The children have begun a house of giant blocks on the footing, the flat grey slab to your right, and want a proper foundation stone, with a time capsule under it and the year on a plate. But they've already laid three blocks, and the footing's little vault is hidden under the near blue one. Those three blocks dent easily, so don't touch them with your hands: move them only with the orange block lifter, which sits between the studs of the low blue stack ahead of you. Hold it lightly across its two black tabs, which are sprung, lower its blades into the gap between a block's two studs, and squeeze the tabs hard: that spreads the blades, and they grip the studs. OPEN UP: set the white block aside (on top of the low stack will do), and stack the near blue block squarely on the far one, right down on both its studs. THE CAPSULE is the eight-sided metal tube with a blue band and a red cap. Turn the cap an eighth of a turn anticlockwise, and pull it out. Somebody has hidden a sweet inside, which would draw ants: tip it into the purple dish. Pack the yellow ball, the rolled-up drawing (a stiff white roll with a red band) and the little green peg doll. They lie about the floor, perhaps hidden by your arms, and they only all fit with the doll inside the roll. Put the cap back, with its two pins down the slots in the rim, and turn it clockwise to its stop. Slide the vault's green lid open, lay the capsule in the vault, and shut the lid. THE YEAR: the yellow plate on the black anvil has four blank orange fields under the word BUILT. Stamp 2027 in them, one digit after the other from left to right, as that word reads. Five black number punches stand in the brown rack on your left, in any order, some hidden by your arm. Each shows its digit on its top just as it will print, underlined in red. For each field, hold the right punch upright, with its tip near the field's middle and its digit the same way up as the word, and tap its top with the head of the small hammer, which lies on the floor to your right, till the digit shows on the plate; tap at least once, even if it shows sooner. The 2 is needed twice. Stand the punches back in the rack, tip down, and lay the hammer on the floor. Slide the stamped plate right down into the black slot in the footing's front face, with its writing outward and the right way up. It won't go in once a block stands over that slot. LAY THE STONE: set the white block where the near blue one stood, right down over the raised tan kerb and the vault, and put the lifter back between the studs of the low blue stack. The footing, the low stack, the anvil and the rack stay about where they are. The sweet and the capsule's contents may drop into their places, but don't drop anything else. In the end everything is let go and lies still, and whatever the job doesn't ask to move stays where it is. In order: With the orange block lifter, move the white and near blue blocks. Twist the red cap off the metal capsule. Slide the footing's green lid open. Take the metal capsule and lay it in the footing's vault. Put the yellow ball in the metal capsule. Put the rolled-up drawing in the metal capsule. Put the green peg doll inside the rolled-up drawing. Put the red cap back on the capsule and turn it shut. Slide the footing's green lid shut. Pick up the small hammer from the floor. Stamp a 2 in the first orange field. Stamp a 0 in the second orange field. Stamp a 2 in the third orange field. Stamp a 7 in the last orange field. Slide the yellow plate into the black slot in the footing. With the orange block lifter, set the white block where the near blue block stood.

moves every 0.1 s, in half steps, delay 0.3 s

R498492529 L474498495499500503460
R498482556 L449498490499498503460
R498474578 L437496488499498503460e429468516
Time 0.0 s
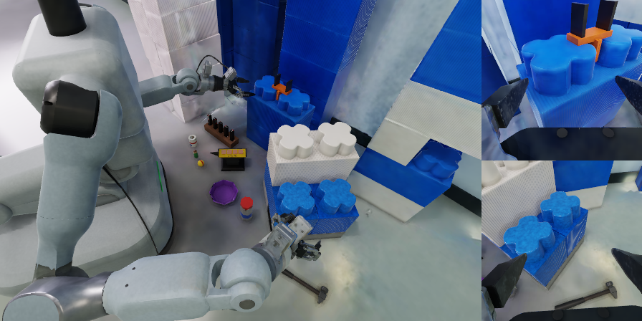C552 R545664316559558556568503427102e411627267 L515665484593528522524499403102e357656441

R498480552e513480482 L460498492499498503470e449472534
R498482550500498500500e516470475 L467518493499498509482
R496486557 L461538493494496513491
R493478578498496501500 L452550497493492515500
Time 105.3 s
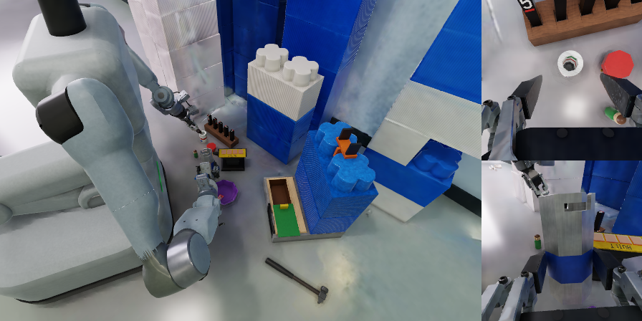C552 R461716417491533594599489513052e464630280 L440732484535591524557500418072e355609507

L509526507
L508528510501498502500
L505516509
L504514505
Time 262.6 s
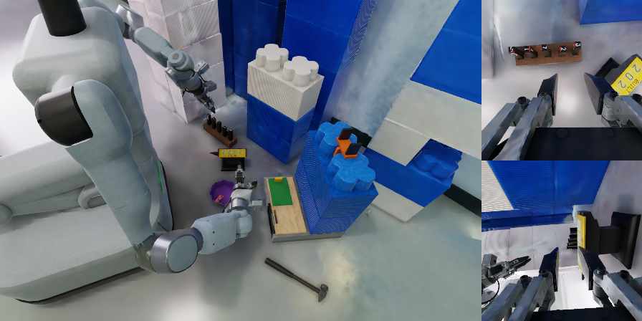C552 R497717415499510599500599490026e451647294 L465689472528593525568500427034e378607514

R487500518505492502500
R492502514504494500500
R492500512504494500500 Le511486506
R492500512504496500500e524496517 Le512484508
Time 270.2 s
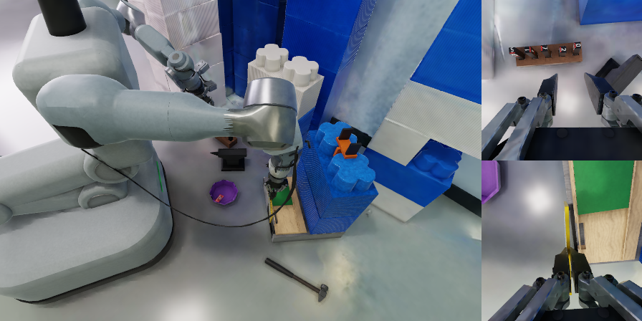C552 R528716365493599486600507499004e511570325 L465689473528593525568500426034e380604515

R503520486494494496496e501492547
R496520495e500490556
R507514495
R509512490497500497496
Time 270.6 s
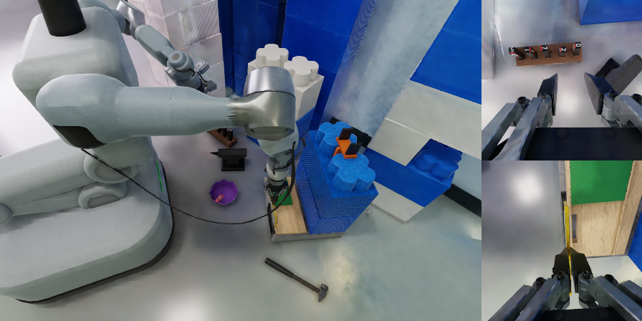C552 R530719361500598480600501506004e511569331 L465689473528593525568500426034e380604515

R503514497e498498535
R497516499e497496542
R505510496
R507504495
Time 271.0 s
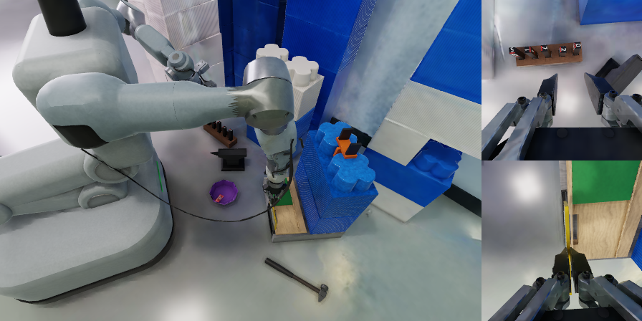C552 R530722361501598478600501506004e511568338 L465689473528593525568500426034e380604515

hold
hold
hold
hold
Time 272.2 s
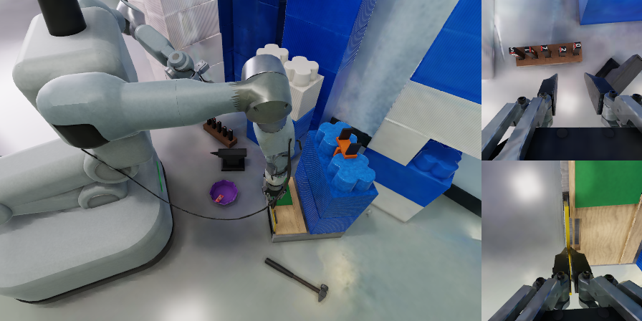C552 R530727361501598478600501507004e511571343 L465689473528593525568500426034e380604515

R503514507
R501508513
R500500500
R500500500
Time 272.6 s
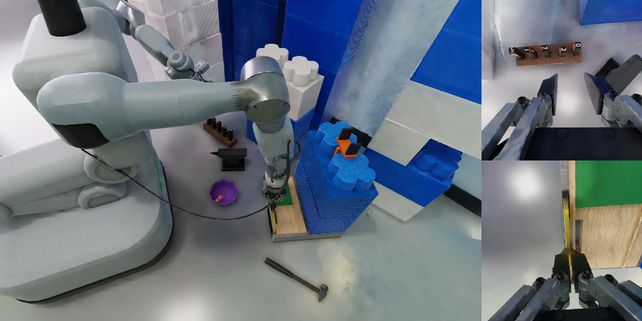C552 R530729360501597477600501507004e511573346 L465689473528593525568500426034e380604515

hold
hold
hold
hold
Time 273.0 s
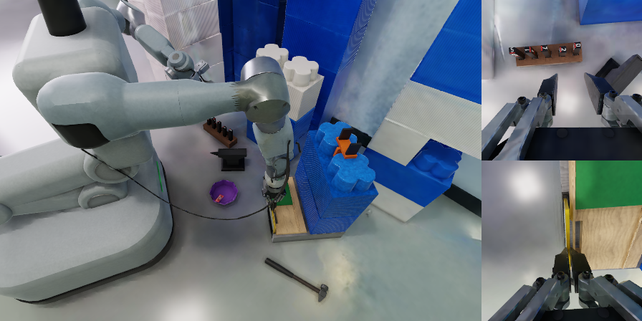C552 R531729360501598478600500507004e511572346 L465689473528593525568500426034e380604515

R501484502511500502496
R501470504524498501497
R503460497504500500496
R500460496480502499496
R498476511485500499496
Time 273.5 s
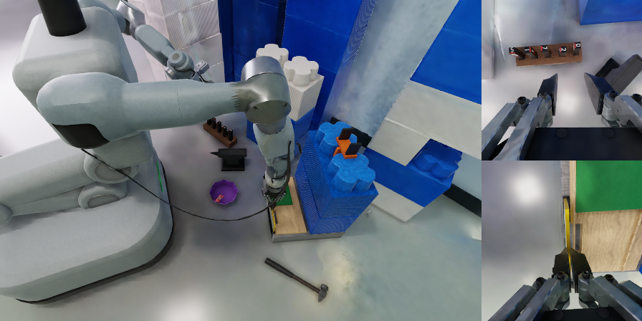C552 R531728361501599484600501508004e511571345 L465689473528593525568500426034e380604515

R505490507
R502498495
R502498495
R503498497
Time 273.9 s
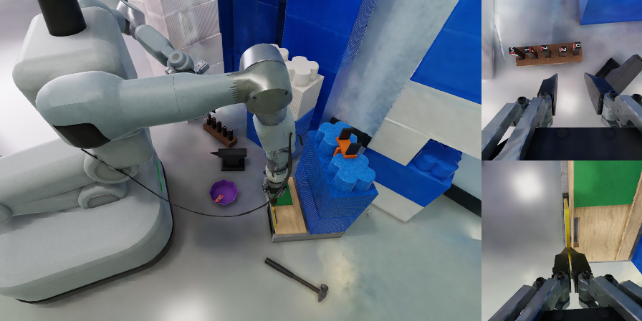C552 R530722361501598478600501508004e511566345 L465689473528593525568500426034e380604515

R503498497
R501498497
R501498497
R503498497
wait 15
R498508501495498498496
R498518501488498496496
R497524503486498497496
R498526505486500497496
R501522504490500497496e492524541
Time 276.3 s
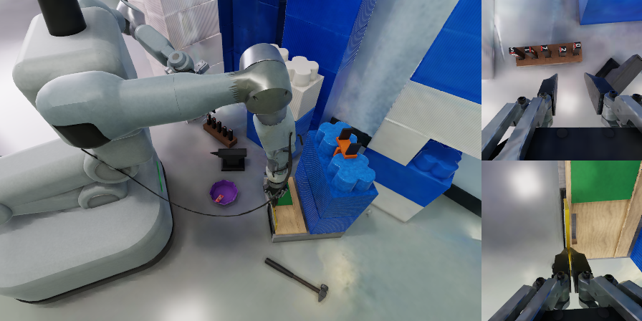C552 R531723360502597475600500508004e510567347 L465689473528593525568500426034e380604515

R500522506e494518530
R503520501
R500520500
R498514505
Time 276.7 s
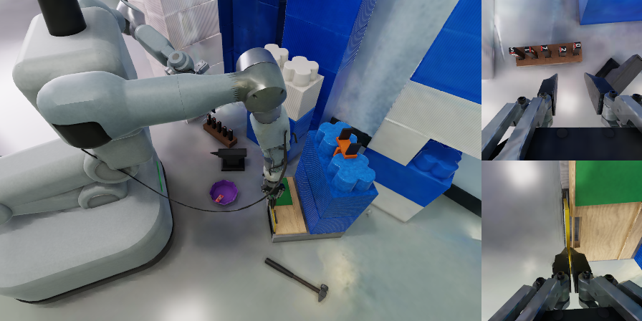C552 R530727361503594467600499508004e509573354 L465689473528593525568500426034e380604515

R499508509
R499504513
R498504516
R497504510506500500496
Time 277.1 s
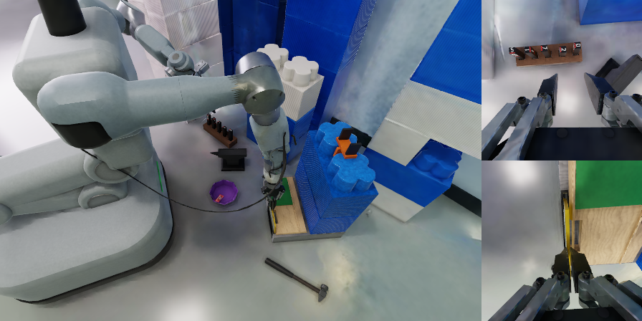C552 R531730361504594467600499508004e509575356 L465689473528593525568500426034e380604515

R499506503509500501496
R497506499511500502496e503492486
R498506501511498502496
R499506498511498500496
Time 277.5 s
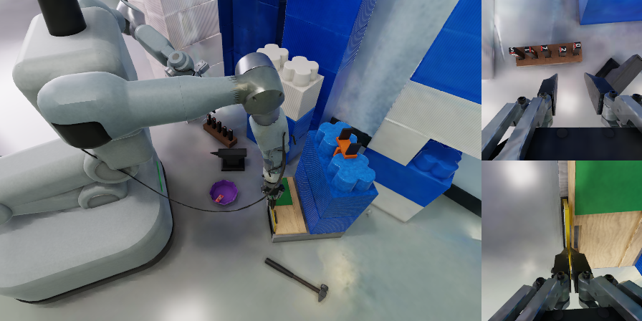C552 R531730362504595469600499507004e509575356 L465689473528593525568500426034e380604515

R499506498511498500496
R499504498507500502496
R500504496
hold
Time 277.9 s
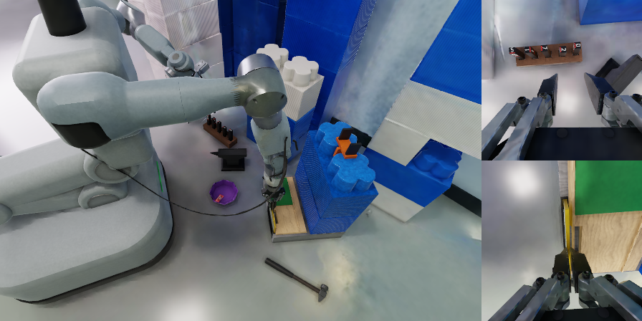C552 R531732361503597476600499508004e510574352 L465689473528593525568500426034e380604515

hold
hold
hold
hold
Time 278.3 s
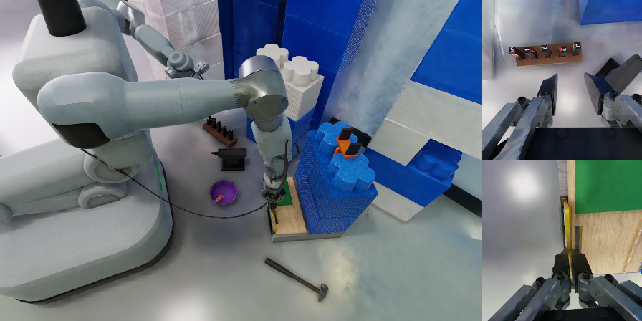C552 R531732361502598478600499507004e510574350 L465689473528593525568500426034e380604515

hold
R500514500
R500528500
R500522500
R502520499
R502522499e500522489
R500522500502498499496e501524487
R500512500
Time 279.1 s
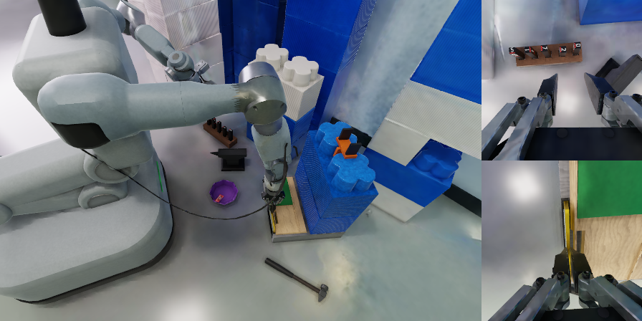C552 R531736361502598478600499507004e510578350 L465689473528593525568500426034e380604515

R502510499
R502512499
R502516499
R500516500
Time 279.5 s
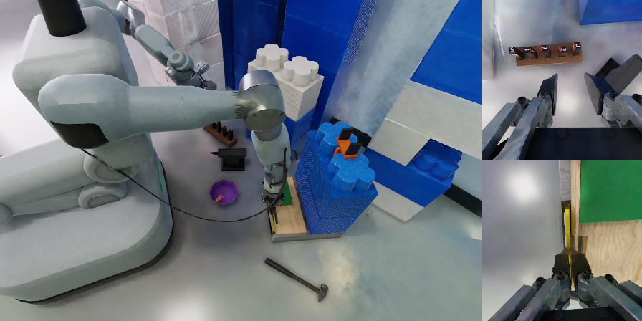C552 R531740361503598479600499508004e510581349 L465689473528593525568500426034e380604515

R500514500
R502508499
hold
hold
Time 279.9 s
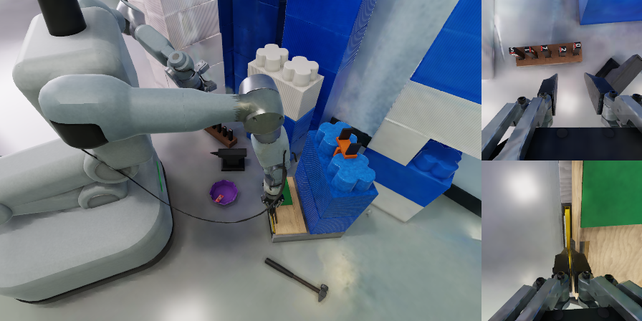C552 R531742361503598479600499508004e510584349 L465689473528593525568500426034e380604515

hold
R502500499500500500514
R502498499500500500508
R502500499499500498506
R506500500
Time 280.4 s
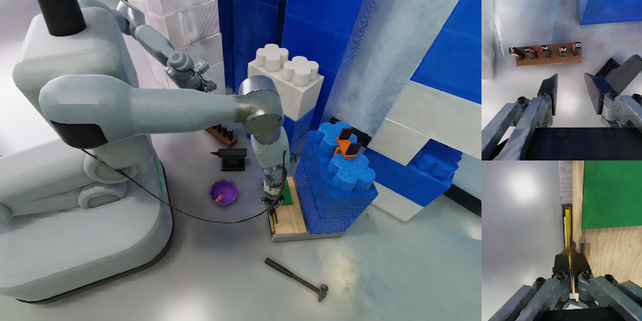C552 R531743361502598479600499508004e510585350 L465689473528593525568500426034e380604515

R506472500
R506442500
R508424503502504495540
R507426506504506494540e504432466
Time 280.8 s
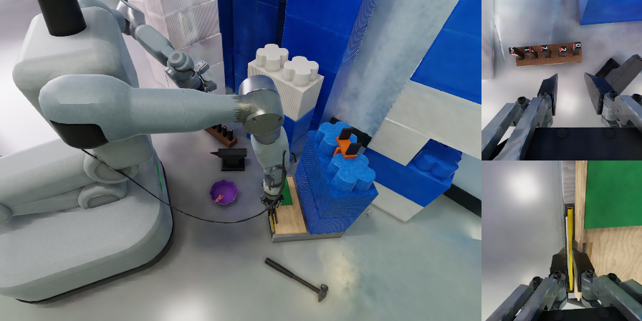C552 R530742361502598479600500508009e510583349 L465689473528593525568500426034e380604515

R508426510508512486540
R521424516512518474540
R517422517513520473540
R513422517512520474537e492434473
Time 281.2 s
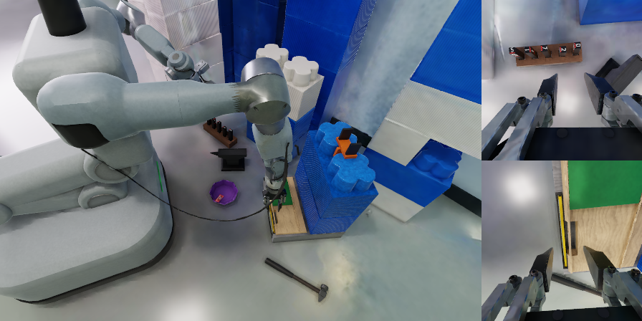C552 R533728360507598480600494504046e511571344 L465689473528593525568500426034e380604515

R517422517512520474522e489434487
R521422516511518472510
R523424510513520473500
R519424516514522475500
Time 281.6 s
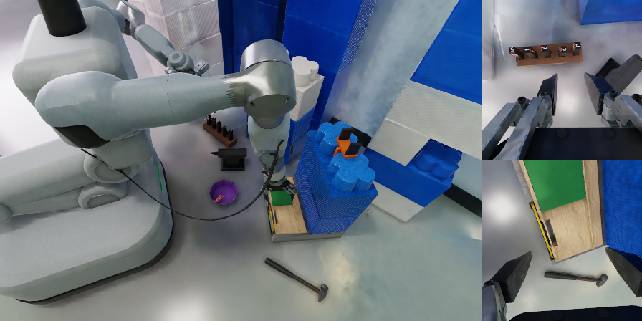C552 R538713363524596486596474487095e510559335 L465689473528593525568500426034e380604515

R522424517515524477500e485452489
R523424521516522479500e485454493
R529422515513522478500
R527426515516526479500
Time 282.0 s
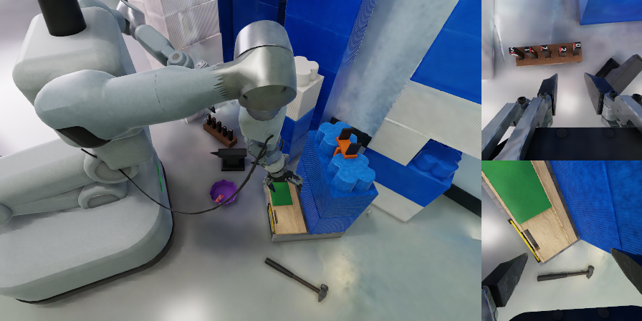C552 R544698364540591489586458469101e508550329 L465689473528593525568500426034e380604515

R528426517518526480500
R531426518519526482500
R531426518518528485500
R531426520520528484500
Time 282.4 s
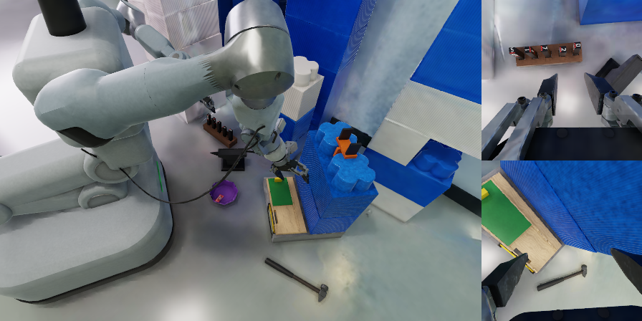C552 R550683366552585489571450450101e505543326 L465689473528593525568500426034e380604515

R533426519521526483500e491496459
R532430518520526486500e491502454
R531434518523526487500
R534432521525524486500
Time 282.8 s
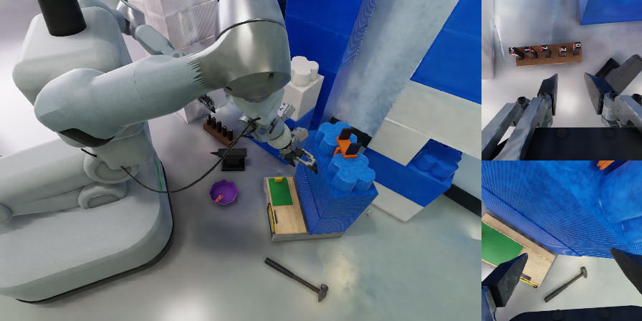C552 R557668369560579488552451430101e503539320 L465689473528593525568500426034e380604515

R534434517527522487500
R536436516527520487500
R535442514530520489500
R534446517532518490500e490516452
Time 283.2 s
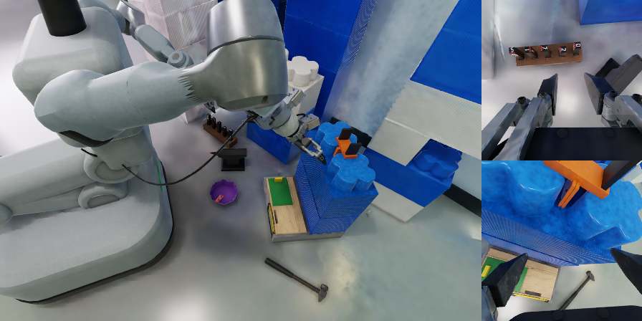C552 R563655372565575490534459415101e501539313 L465689473528593525568500426034e380604515

R534448515533516492500e489522449
R532450516533516492500
R532452518535514491500
R532452518535514491500
